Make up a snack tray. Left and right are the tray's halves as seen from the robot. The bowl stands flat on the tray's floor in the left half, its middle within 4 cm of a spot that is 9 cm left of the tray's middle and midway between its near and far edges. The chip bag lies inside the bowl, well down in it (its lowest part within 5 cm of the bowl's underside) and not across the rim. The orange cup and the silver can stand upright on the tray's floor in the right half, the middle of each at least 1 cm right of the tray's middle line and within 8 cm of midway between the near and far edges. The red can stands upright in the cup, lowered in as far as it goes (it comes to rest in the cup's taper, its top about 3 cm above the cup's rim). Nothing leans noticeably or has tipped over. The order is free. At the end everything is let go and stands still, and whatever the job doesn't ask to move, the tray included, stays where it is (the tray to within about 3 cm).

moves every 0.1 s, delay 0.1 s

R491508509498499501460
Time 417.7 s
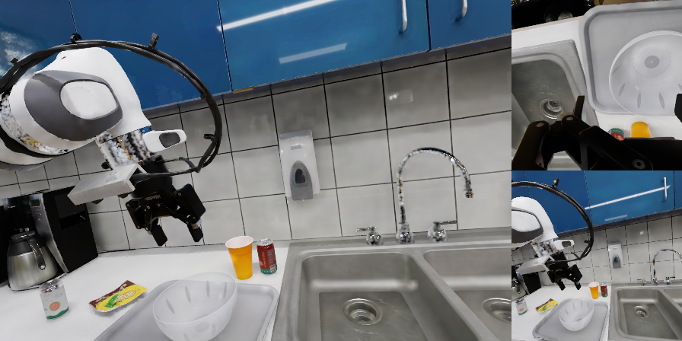C507 R457544366520597517409511540088e395458248

R483516517497498501460
R475524526495497502460
R470528532495497503467
R469529534494497504477
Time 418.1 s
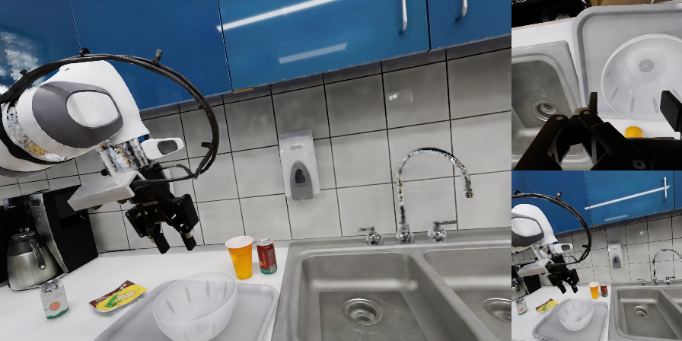C507 R452548369519597515408512537060e397455252

R470528536494497504486
R471527537494497503495
R471526538494497503500
R471527538494498503500
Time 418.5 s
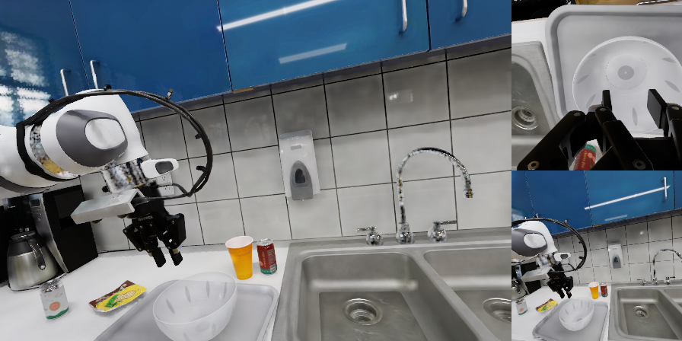C507 R444557377515598510406512532042e402450264

R470528538494498504500
R471528538495498504500
R472528537495498504500
R474526534495498503500
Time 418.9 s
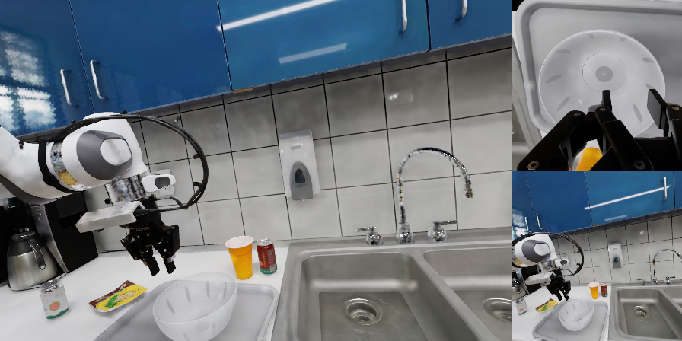C507 R435567387512599505404511527042e406446280

R477523530496499503500
R480519526496499503500
R484514522497500503500
R487511519
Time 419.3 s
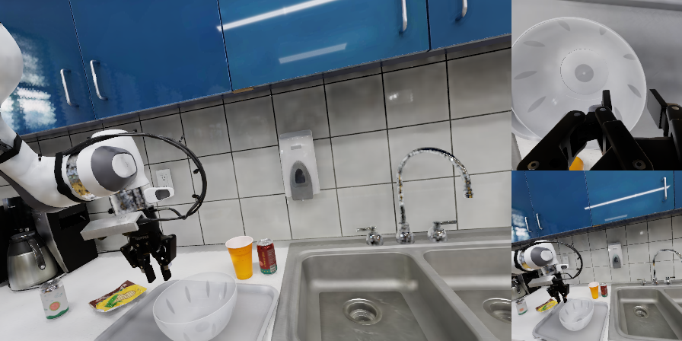C507 R430573392510599501403510524042e409446291

R490509516
R491508514499501501500
R491507512
R491507511499500501500
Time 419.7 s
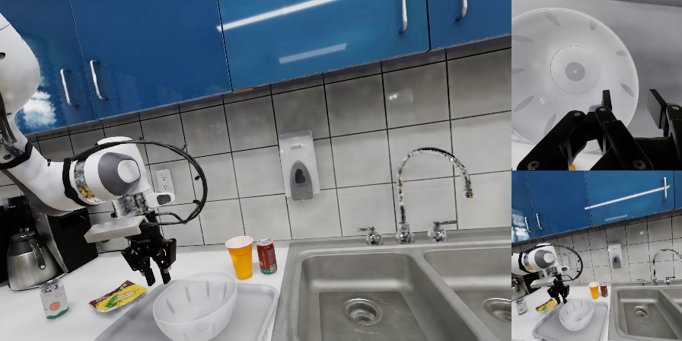C507 R428576395509600499403509523042e410446297

R491507511
R492506511
R494503510
R495501508
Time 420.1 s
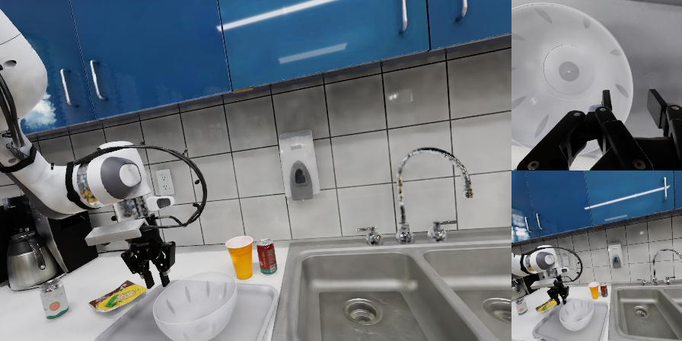C507 R426578396509600498403509522042e410447300

R497499507
R497499506
R497498506
R497498506
R497498506
R497498506
R497499505
R497499505
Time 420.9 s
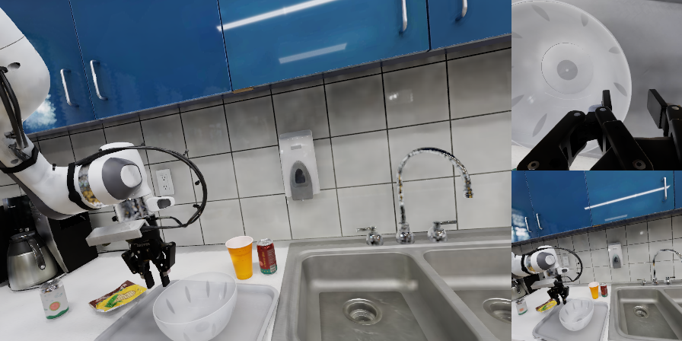C507 R426578397509600498403509522042e410447301

R497500503
R498500502
R498500501
hold
R499499501
R499499501
R499499501
R499500501
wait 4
R499507502
R500513502
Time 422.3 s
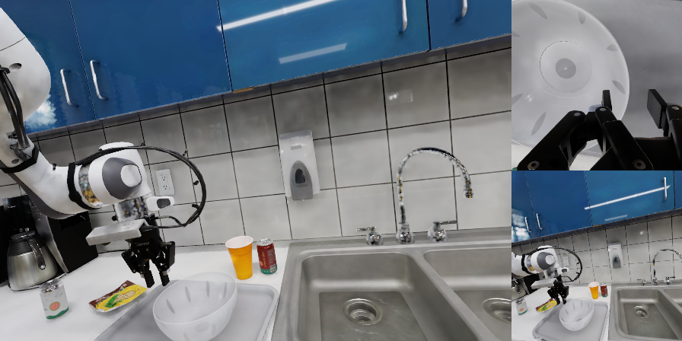C507 R426578398509600498403509523042e410447302

R500522502
R501528501
R501529499
R502528498
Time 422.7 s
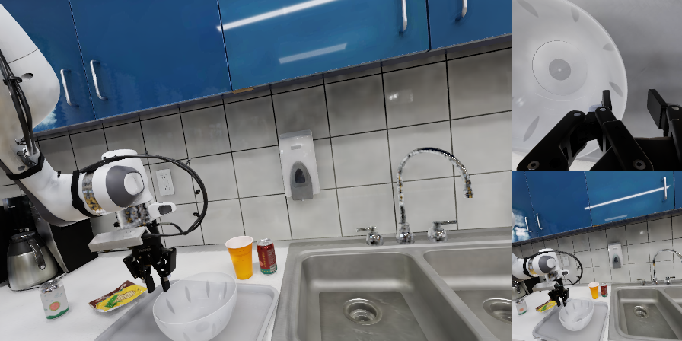C507 R425584399508600499403508523042e411448305

R504519497499499499460
R505511497500499499460
R505504497500499499461
R506500498500499498471
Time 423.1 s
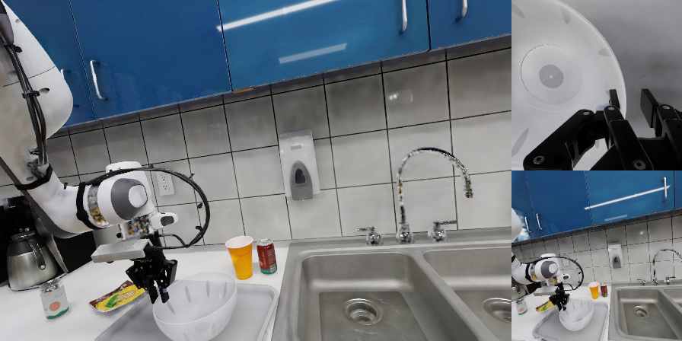C507 R424590399507600498403507523024e412449311

R506499497500499498481
R506499497500499498490
R506499496500499499493
R506499496500500499493
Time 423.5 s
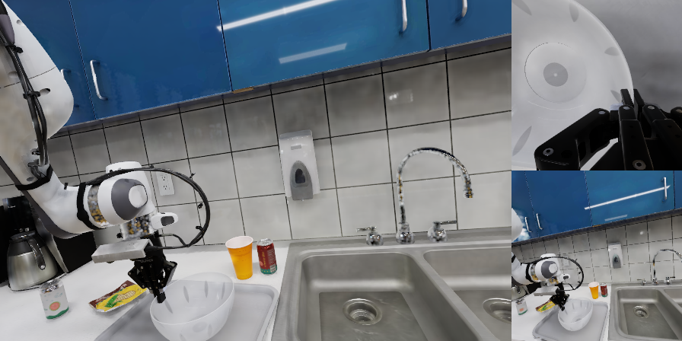C507 R424590400507600498403507523006e412449311

R506499496500500499493
R506499496
R506499496
R506499496
R506499496
R504488497
R502477497
R494469501
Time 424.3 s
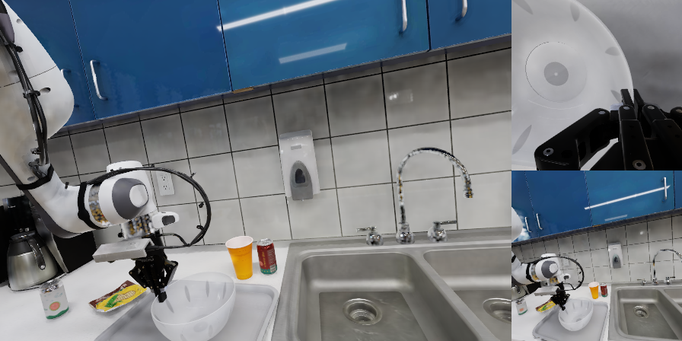C507 R425589400507600498403507524006e412449310

R487463504
R486469504
R486478503
R489487500
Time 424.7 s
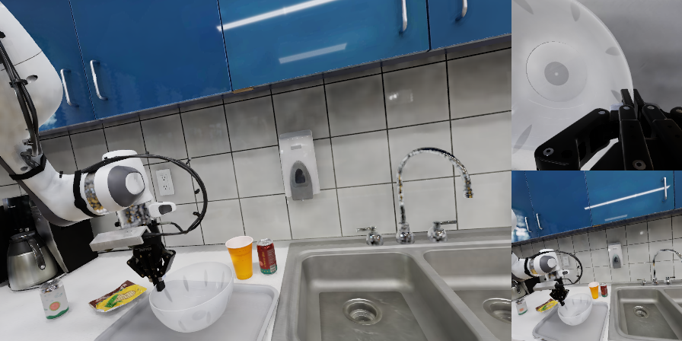C507 R424581401509600499403509523006e411448306

R491492499
R491493499
R491493499
R491493499
R491493499
R491493499
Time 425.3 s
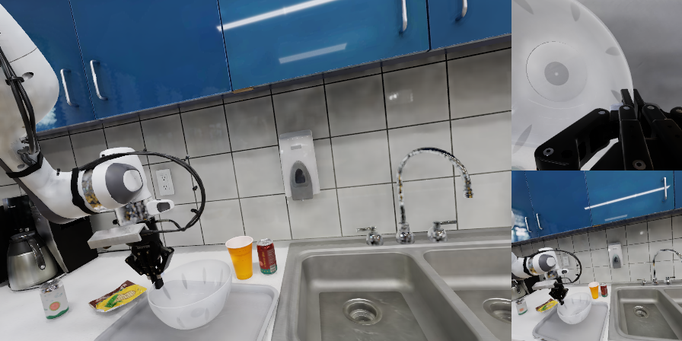C507 R424581401509600499403509523006e411448305

R492494500
R495495500
R498497500
hold
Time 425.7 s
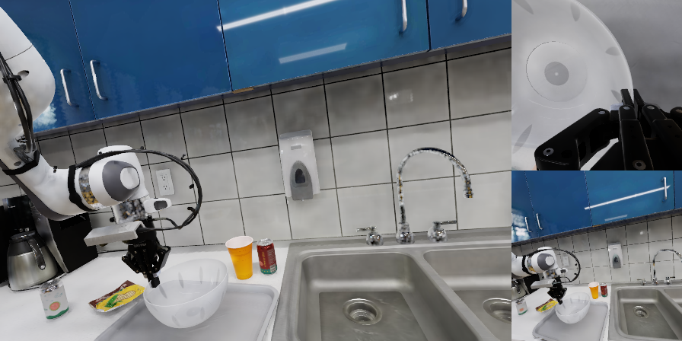C507 R422580401508600498403508523006e410447304

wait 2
R488496507
R475493514
R474493515
R467498519
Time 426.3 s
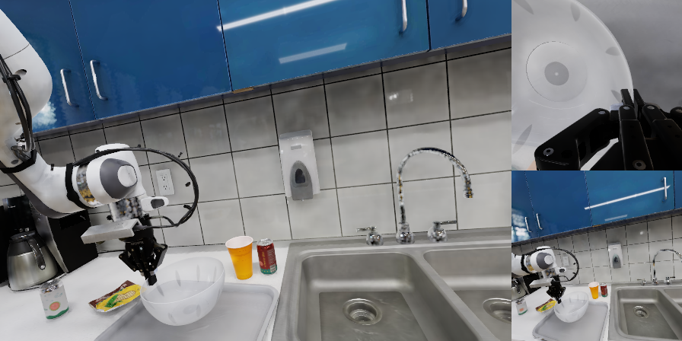C507 R419578402508600498403508523006e410447304

R465505522
R462511526
R469513523
R471520524
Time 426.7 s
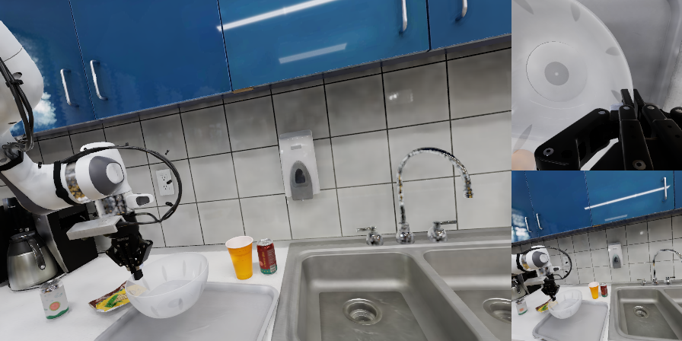C507 R408576407508600499403508523006e408448307

R471525525
R472527525
R480530522
R488532518
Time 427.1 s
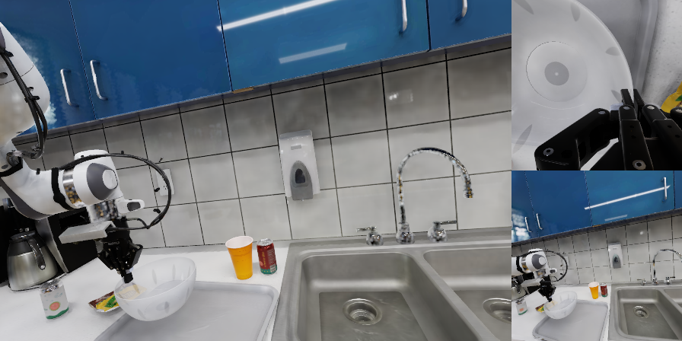C507 R398580412507600498403507523006e408450314

R497531514
R501530511
R502522510501499498528
R502516509502499498528
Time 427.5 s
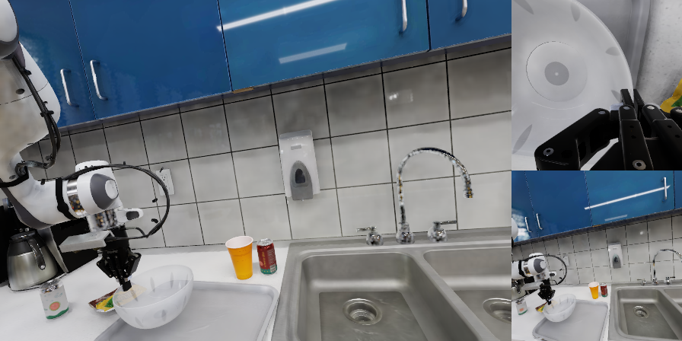C507 R396587414507600496403507524007e408453320

R503511509502499499526
R502509508502499499517
R502510507502499499508
R502510506
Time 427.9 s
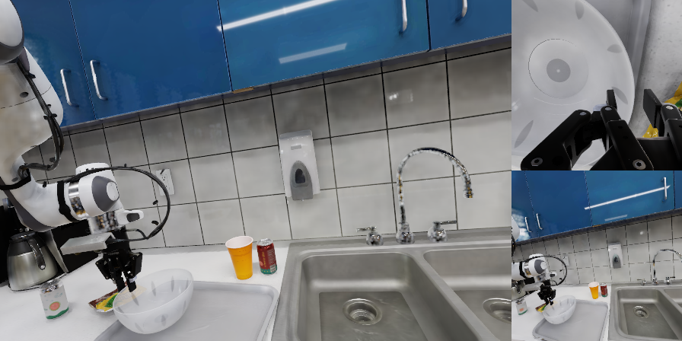C507 R396588415507600497403508524034e408453322

R502510506
R503510506
R503510506
R503510506
R503510506
R503510506
R502497505
R502482503
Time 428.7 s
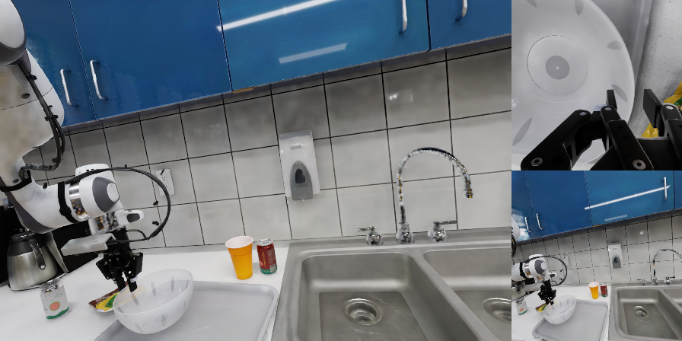C507 R396589416508600498403508523034e408453322

R498473503
R494468501
R479470501
R465474501498500502500
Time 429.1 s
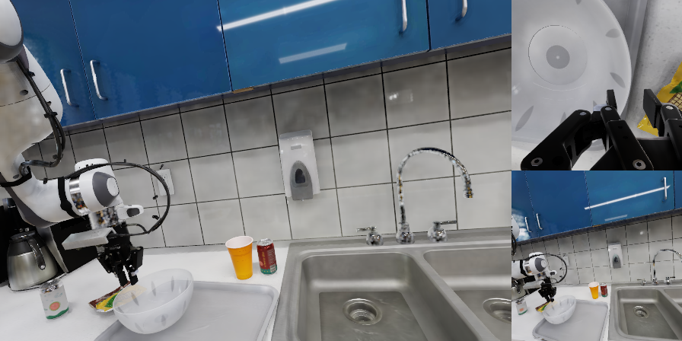C507 R395583419509600500403508523034e408453321

R460480501
R456485501498500503500
R454489503498501503500
R452492505498501503500
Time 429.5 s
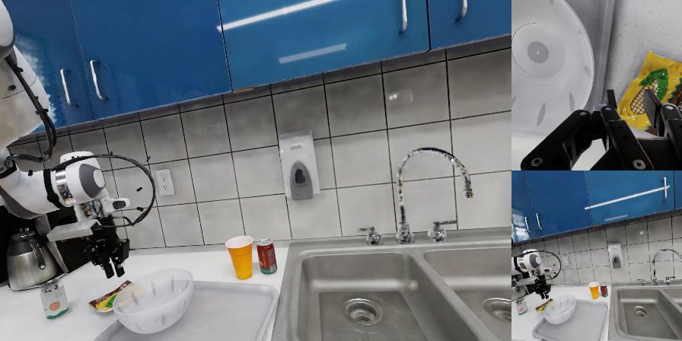C507 R385578421508600501403507522034e406453321

R464496504497501502500
R463497505497501502540
R461498507497501503540
R454498508497501503540
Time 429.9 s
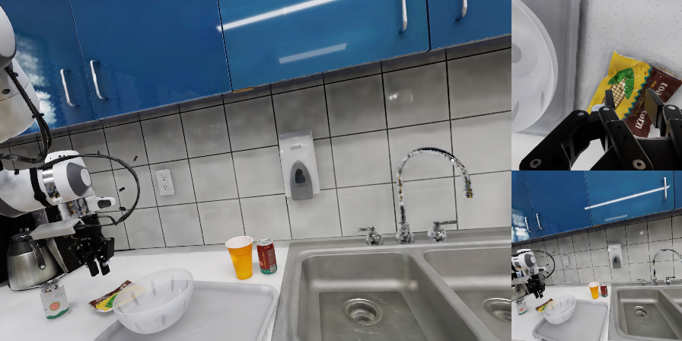C507 R374576423506600501403506522041e404454323

R464498505497501502540
R462499506497501502533
R461499507497501502524
R455498509497501502515
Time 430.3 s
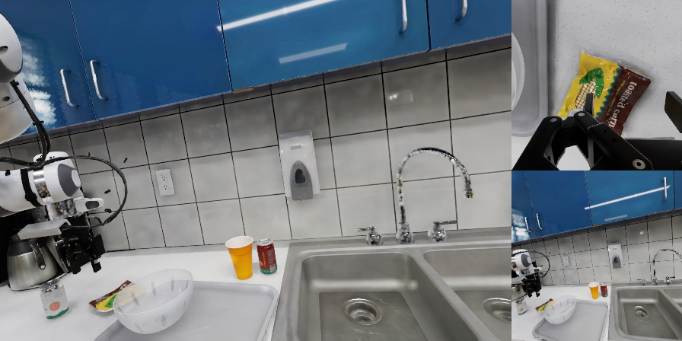C507 R362576425504600501403504522077e401456326

R465499506497500501506
R463500507
R462500508498500501500
R457500510
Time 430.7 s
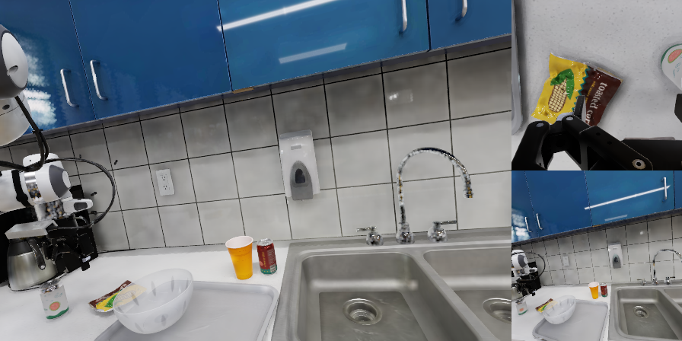C507 R351576428503600501403502523088e399459331

R467500508
R468501508
R471502508498500500500
R472502507
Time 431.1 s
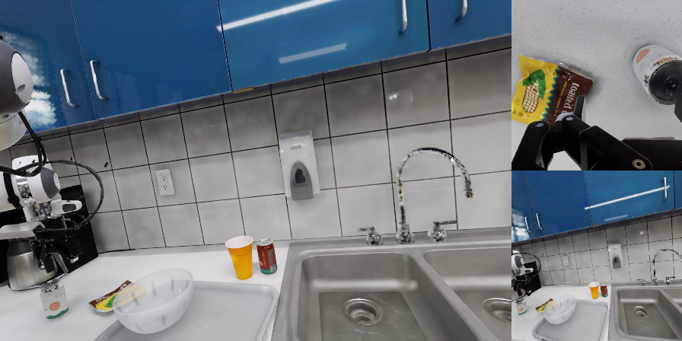C507 R341576431501600501403501523088e395462335

R474502506
R477501505498500500500
R483500503
R487501503
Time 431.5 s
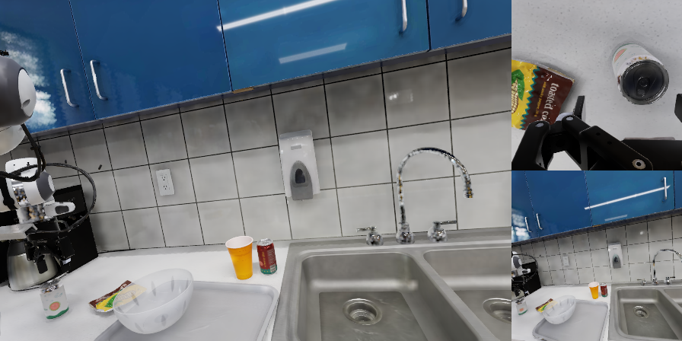C507 R333576433501600502403500523088e393465338

R489502502
R490502501
R490503500
R489503500
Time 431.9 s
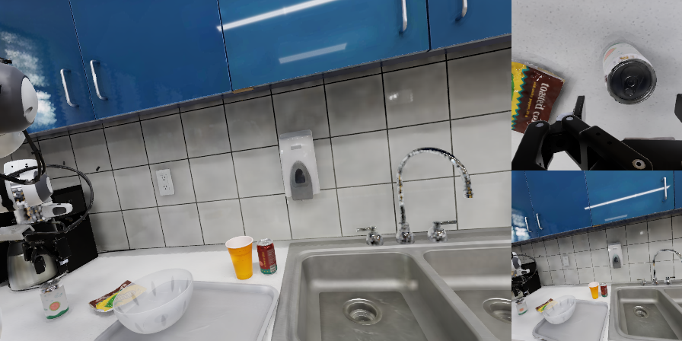C507 R330577434500600502403500523088e392467340

R490502500498500500500
R493501500
R496500499
R498499498
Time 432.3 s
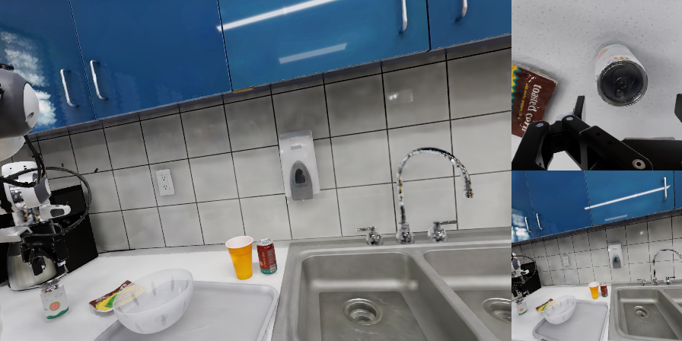C507 R328578435500600501403499523088e391468341

R498499498
R499498497
R499499497
R499499497
R499499497
R499499497
R499499497
R498498497
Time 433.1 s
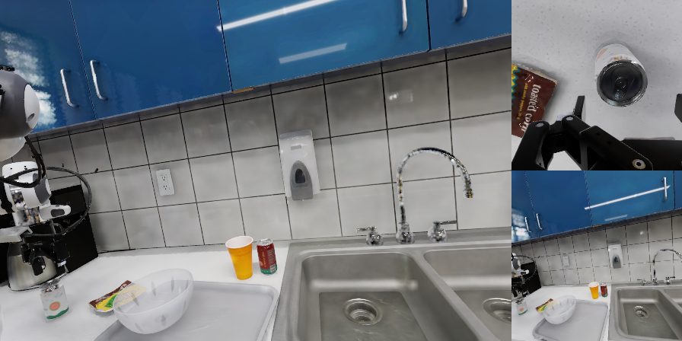C507 R328578435500600501403500523088e391469341

R498499498
hold
hold
hold
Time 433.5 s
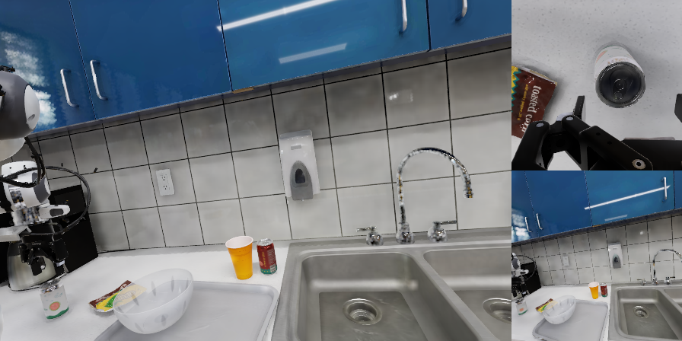C507 R328578434500600500403500523088e390469341

hold
R502507496
R504514493
R504524493
R504531495
R503533497
R503532500
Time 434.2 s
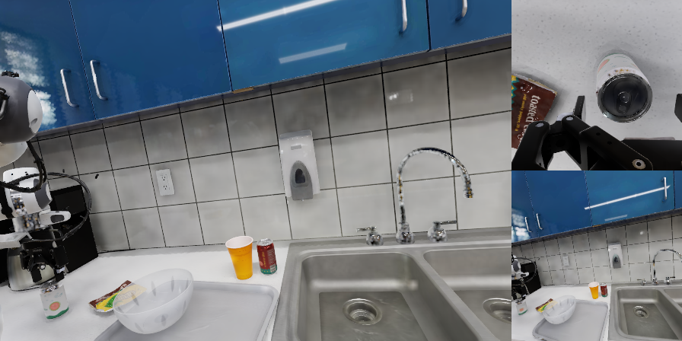C507 R328584432501600498403501523088e390471343

R504522501502500501460
R504512501503500500460
R504504502503500500460
R504500501503500500460
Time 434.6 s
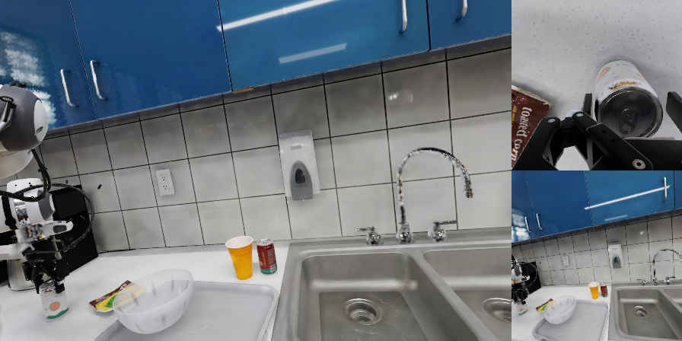C507 R328591432500600497403501523065e390473345

R504500501503500500460
R504500501503500500460
R504500501503500500460
R504500501503500500460
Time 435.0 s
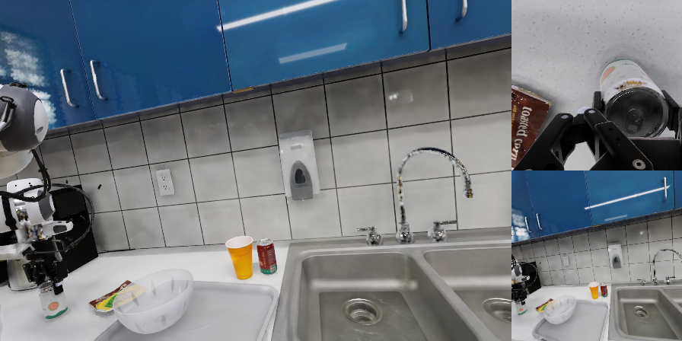C507 R328591432500600498403501523058e390473345

R504500501
R504500500
R504500499
R504500498
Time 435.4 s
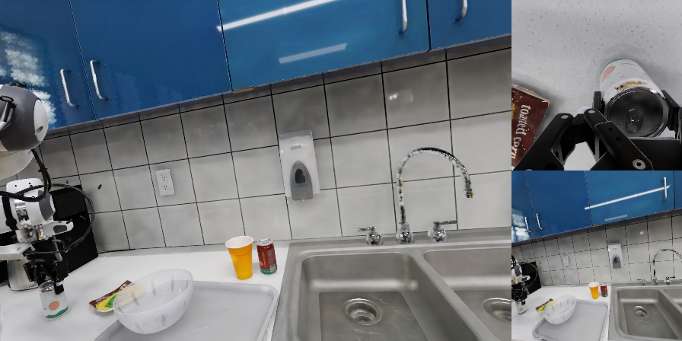C507 R328591433500600499403500523058e390473345

R507489497
R510477496
R523463491
R535451486
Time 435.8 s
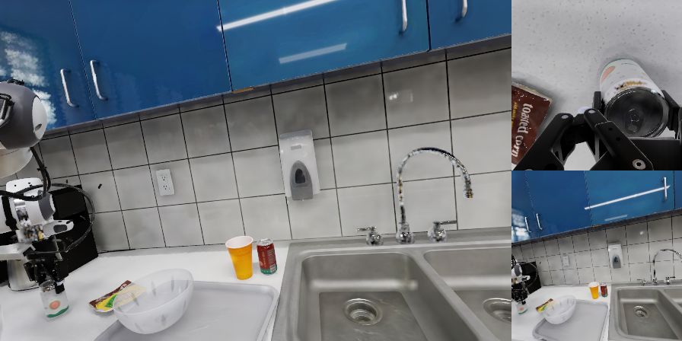C507 R328589433500600500403500524058e390471344

R545448480
R550450475
R537464476497498501490
R522477479497497501490
